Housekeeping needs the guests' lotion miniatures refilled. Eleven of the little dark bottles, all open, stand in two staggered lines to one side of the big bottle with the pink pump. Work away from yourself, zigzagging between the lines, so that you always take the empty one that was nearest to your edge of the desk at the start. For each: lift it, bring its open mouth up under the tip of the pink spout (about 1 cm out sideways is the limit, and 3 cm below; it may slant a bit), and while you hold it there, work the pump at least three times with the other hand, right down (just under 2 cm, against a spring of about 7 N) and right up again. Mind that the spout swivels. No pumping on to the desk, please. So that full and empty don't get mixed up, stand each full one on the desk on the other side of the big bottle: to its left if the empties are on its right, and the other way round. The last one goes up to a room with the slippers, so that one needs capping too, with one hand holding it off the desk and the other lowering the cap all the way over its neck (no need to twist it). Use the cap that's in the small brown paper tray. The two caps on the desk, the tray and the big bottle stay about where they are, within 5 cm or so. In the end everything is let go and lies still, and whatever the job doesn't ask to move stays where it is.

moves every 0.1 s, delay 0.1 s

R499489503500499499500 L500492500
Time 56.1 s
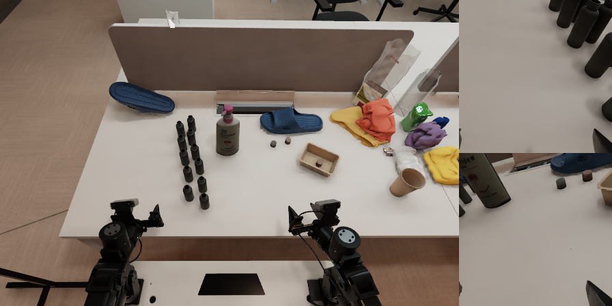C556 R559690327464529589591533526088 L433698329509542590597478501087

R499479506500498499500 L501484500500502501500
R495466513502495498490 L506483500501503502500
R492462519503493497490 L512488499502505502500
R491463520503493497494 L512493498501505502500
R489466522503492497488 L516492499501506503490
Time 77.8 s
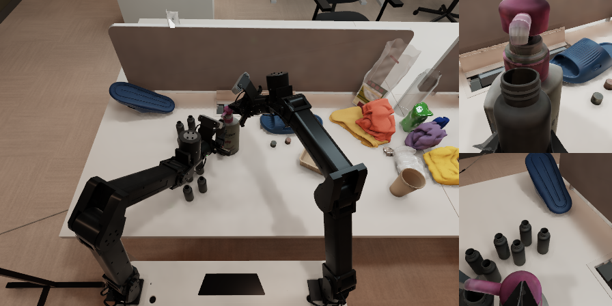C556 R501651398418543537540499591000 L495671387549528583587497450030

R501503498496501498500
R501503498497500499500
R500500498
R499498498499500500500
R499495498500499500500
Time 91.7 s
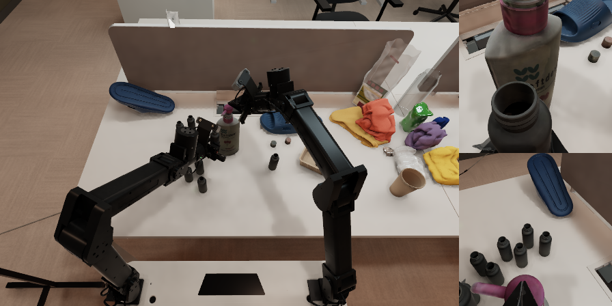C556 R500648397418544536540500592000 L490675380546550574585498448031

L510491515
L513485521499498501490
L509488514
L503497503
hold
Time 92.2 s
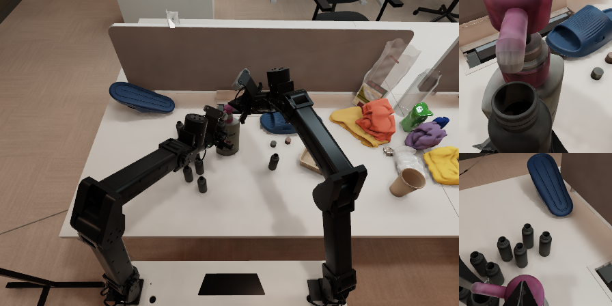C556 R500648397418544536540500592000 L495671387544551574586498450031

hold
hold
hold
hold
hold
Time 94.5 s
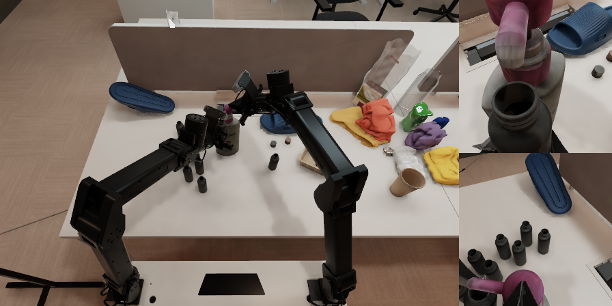C556 R501650397418544537541499591000 L495671387543552574587498450030

R506543502491504493500
R508557503488506492500
R509562503487507491500
R509551502488507491500
R510544501488506491500
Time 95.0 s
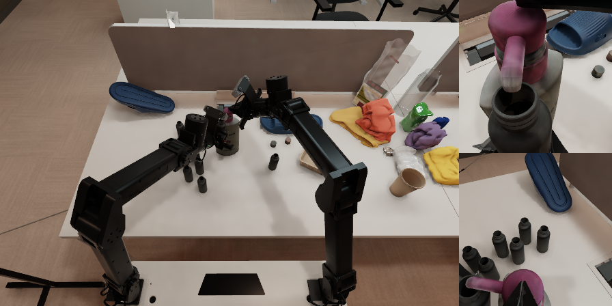C556 R500655398418543537540498591000 L495671387543552574587498450030

R507522500491504494500
R503499499494502496500
R500488498498500499500
R498484497501498501500
R501513499496500498500
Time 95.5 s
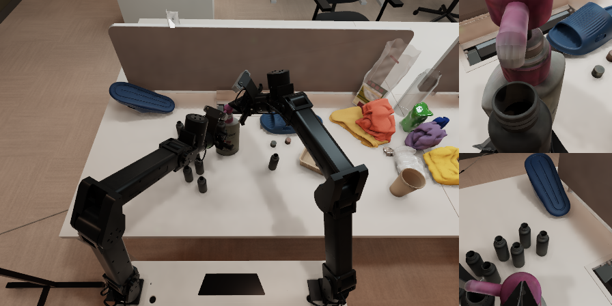C556 R501650398418544537541499591000 L495671387543552574587498450030

R503528502494502496500
R504532503493503495500
R506543502491505493500
R508557502488506492500
R509562502487507491500
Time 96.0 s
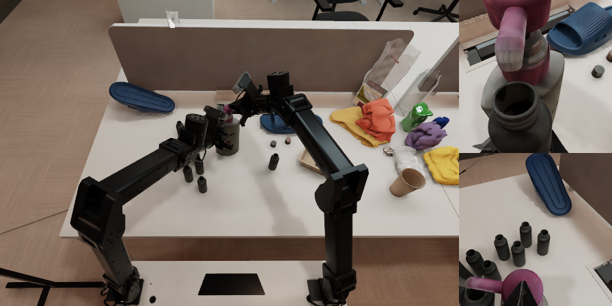C556 R501652398418543537540499592000 L495671387543552574587498450030

R509551502488507491500
R509544501488507491500
R506522500491504493500
R503499499495502496500
R500486498498500499500
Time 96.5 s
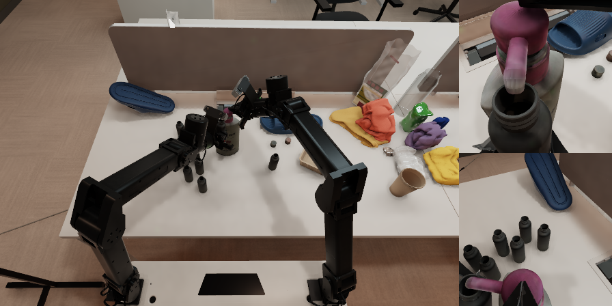C556 R501654398418544537541500591000 L495671387543552574587498450030

R498477497501498502500
R498493498
R498499499
R499505500
R499507500
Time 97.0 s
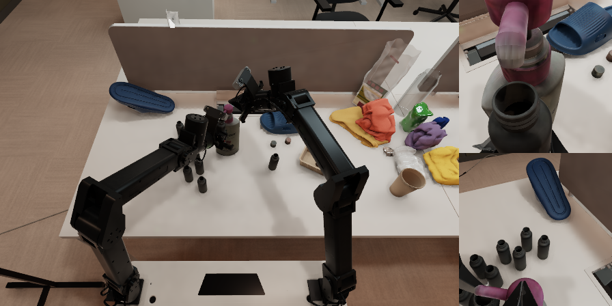C556 R501646397417542537540499592000 L495671387543552574587498450030

R499506501
R499505501
R499502500
hold
hold
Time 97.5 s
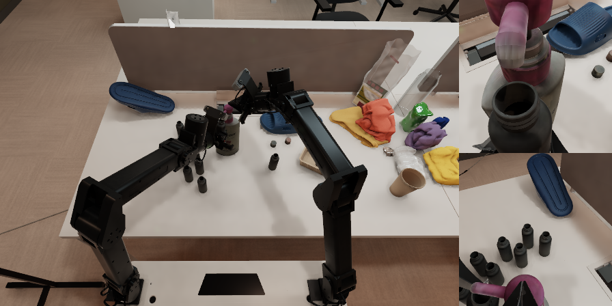C556 R500648397417544536540500592000 L495671387543552574587498450030

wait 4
L494503492501501500490
L489507483
L489509476501502499490
L491506474503503498490
L509507478504505497490
L526508483505506497490
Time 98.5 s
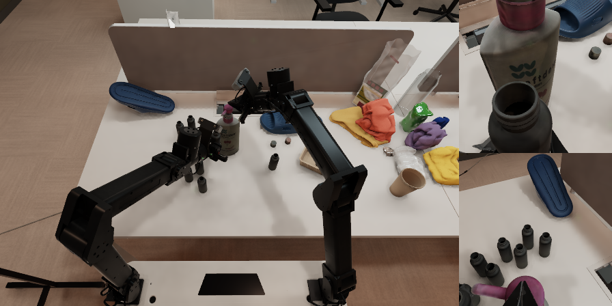C556 R500648397417543536540500592000 L491676378545552573586498449030

L536509486505507497490
L535512488504505498490
L533511490504505498490
L521506494503503498490
L521507495502503498490
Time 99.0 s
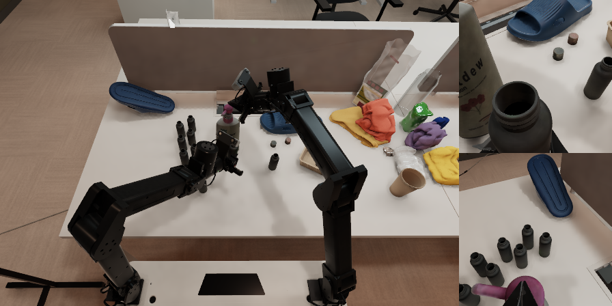C556 R500648397417543536540500592000 L507681371554546571580499440030

L527510494503504497490
L535513491503505497490
L523506495503503497490
L523505497503503497490
L528507497504504496490
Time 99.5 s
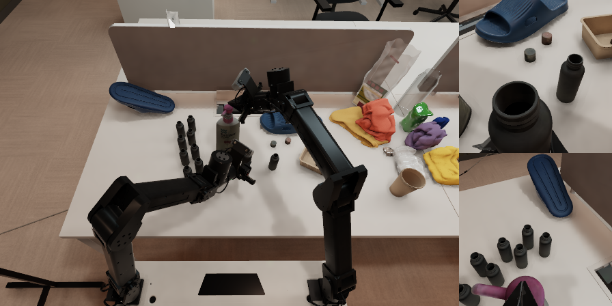C556 R500648397417543536540500592000 L519687368559543568576499435030

L535512493504506497490
L523507495503504497490
L523506498503503497490
L528510499503504496490
L533516495503506497490
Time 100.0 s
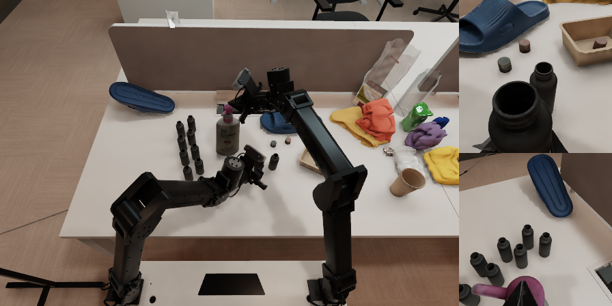C556 R500648397417543536540500592000 L532693367565538566572499430030

L522510496502504498490
L520510499503503497490
L524516501503504497490
L522520499502504498490
L515517499502503499490
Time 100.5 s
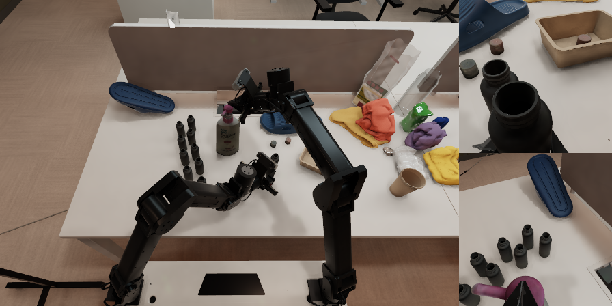C556 R500648397417543536540500592000 L543702366569535563568499426030

L511512502502502498490
L506507502502501498490
L503502500
L501501499500501500525
L500501499500501500525
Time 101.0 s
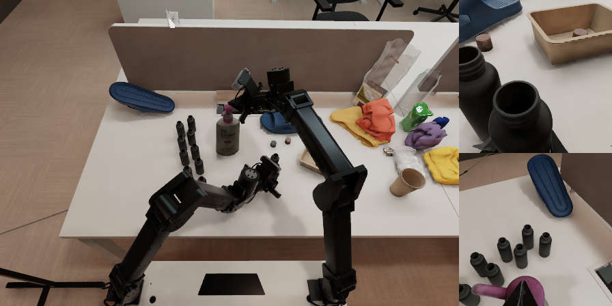C556 R500648397417543536540500592000 L547706367571533563567499426032

L500501498500501500521
L500501498500501500505
L492494493
L484487487
L476479485501500500500
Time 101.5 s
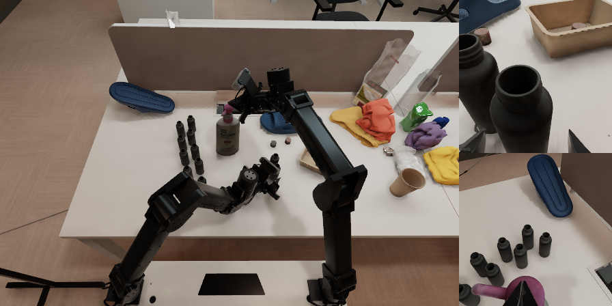C556 R500648397417543536540500592000 L545707365571535562566499425054

L473475485
L471478485501499499500
L469481486
L468482486501498499500
L467483487
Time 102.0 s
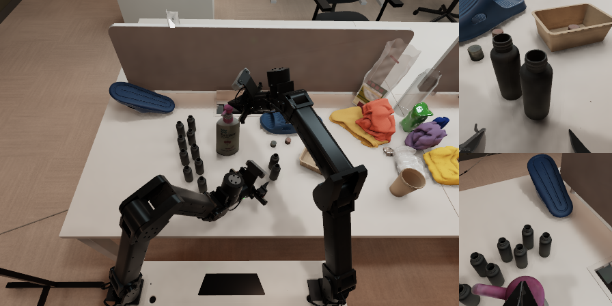C556 R500648397417543536540500592000 L532698357570535562567499426054

L466485487501498500500
L465487489
L465489488500499500500
L464492488500499500500
L464493488
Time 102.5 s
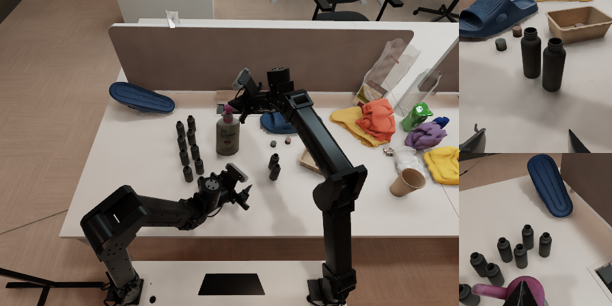C556 R500648397417543536540500592000 L515692350568534565569499428054

L463494489500499501500
L463495491
L462497492499499501500
L462499491499499501500
L477501494
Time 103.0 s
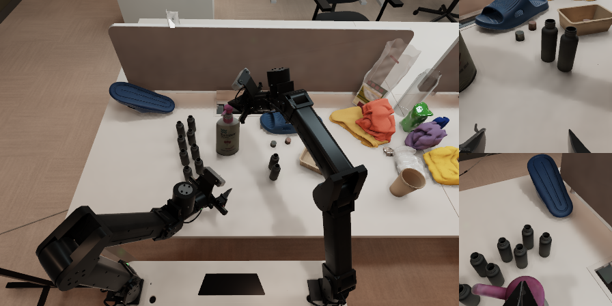C556 R500648397417543536540500592000 L498688345567534566570499429054

L477502495
L470503495499500502500
L463502496
L477503496
L480504497499500501500
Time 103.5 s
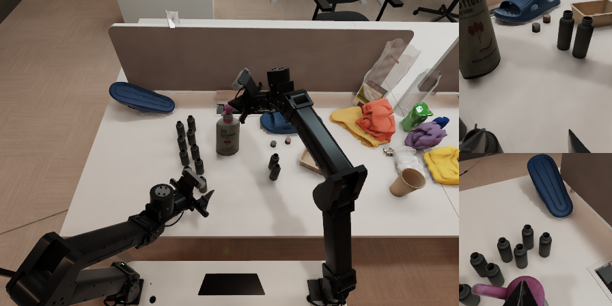C556 R500648397417543536540500592000 L484688343565534567572499431054

L479504498
L477503499
L483503498
L487503498
L489503498499500501500
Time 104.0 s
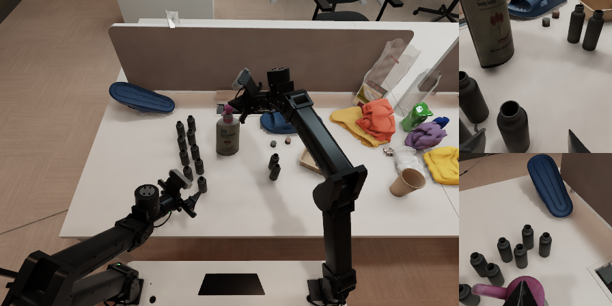C556 R500648397417543536540500592000 L475688343565534568572499431054

L492503500
L494503502
L495503504
L495502505
L496500506
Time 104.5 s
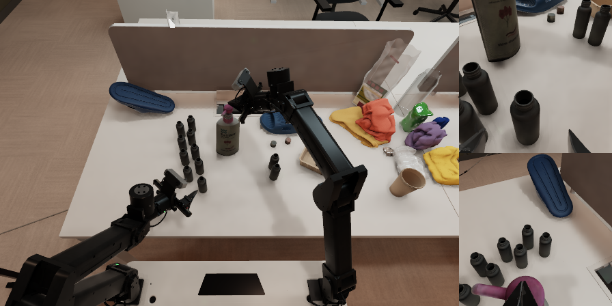C556 R500648397417543536540500592000 L471689344564536568573498432054

L498499504
L500499502
hold
hold
L500498500
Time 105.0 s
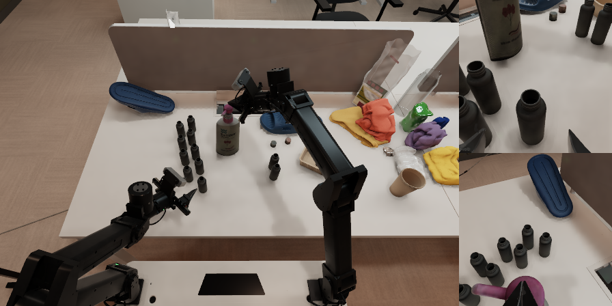C556 R500648397417543536540500592000 L470690345564536567573498432054

hold
hold
L505506505
L509514509502500499500
L513522514502499498500
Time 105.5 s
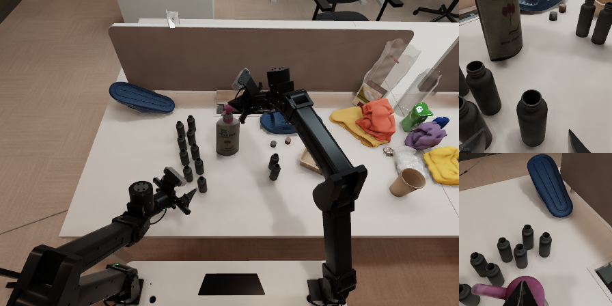C556 R500648397417543536540500592000 L471692346565536567572498431054

L515525516503498498500
L512517513503498498500
L511516514503498498500
L513519516503498498500
L508514511501498499460
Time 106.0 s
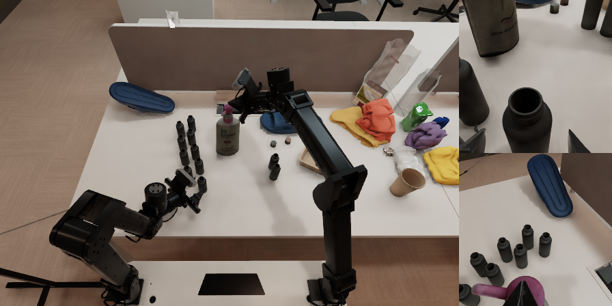C556 R500648397417543536540500592000 L478703352565534568572499431054

L502502505501499499460
L499497502501499499460
L499500500500499500470
L499501500499499500471
L499502499499499500471
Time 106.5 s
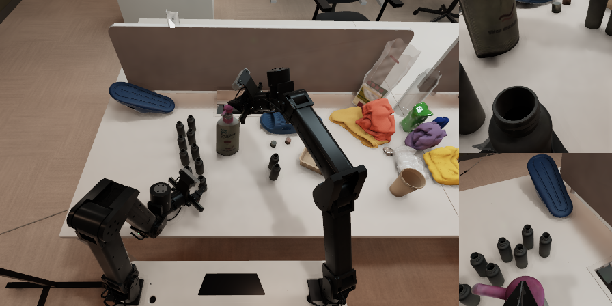C556 R500648397417543536540500592000 L479705354565532569573500431031

L498490499
L497478498499498501490
L498471499498498501490
L499473499496497502490
L504479508494496503490
L509483517493495504490
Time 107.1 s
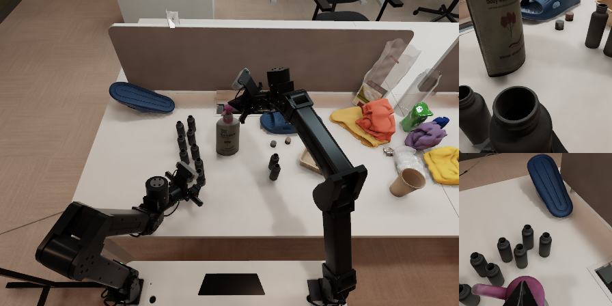C556 R500648397417543536540500592000 L479692355563532571575500433031

L514483529492492505490
L518479535491490505490
L520478539491489505490
L519480538490490505490
L519480537491492505490
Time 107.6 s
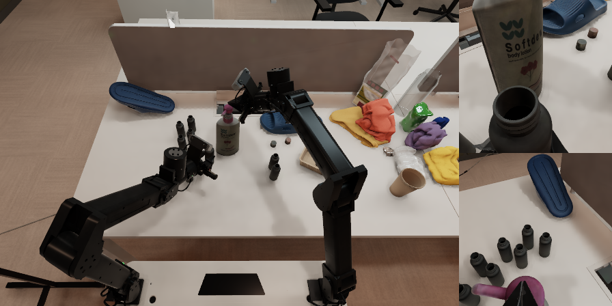C556 R500648397417543536540500592000 L487680372552543574582499443031

L519478536493493504490
L516482528495496503490
L512486521497498502490
L506494510
L502499502
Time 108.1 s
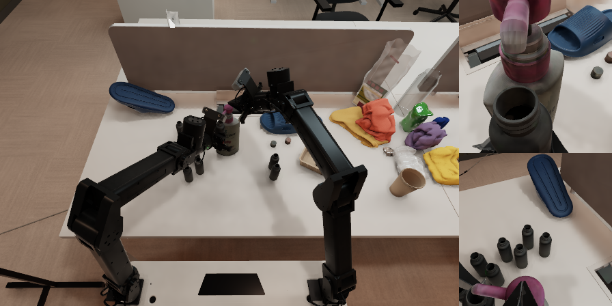C556 R500648397417543536540500592000 L495671387545549575586498449031

hold
hold
hold
R502515501497501498500
R505531502495503496500
R506537503494504494500
